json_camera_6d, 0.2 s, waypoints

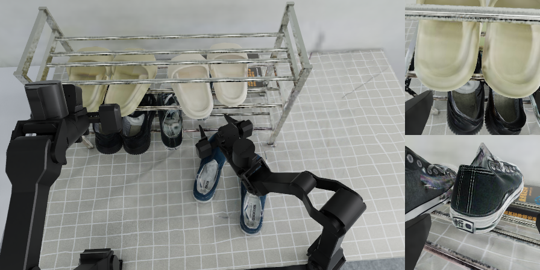R 36 -39 859, -45 -73 51, 89 -40 21, 86. L -278 -58 662, -4 -37 93, 100 -6 2, 86. Camera 864, 0 -47 -88
{"right": {"position": [0.036, -0.039, 0.859], "rotation": [-0.055, -0.551, -0.832, 0.891, -0.404, 0.208], "gripper": 0.086}, "left": {"position": [-0.278, -0.058, 0.662], "rotation": [-0.047, -0.928, -0.369, 0.998, -0.058, 0.020], "gripper": 0.086}}

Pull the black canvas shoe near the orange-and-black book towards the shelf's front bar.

{"right": {"position": [0.028, -0.040, 0.864], "rotation": [-0.050, -0.552, -0.832, 0.892, -0.399, 0.211], "gripper": 0.086}, "left": {"position": [-0.278, -0.058, 0.661], "rotation": [-0.046, -0.927, -0.371, 0.998, -0.057, 0.019], "gripper": 0.086}}
